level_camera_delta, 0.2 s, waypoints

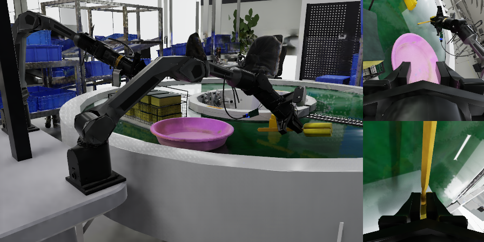R 385 276 988, 72 68 15, 32 -52 79, 7. L -102 140 1111, 87 43 -26, 16 -74 -65, 40. Camera 327, 0 25 97, 100 0 0

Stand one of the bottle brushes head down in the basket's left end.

R431464543479486503493 L499500498500502500499
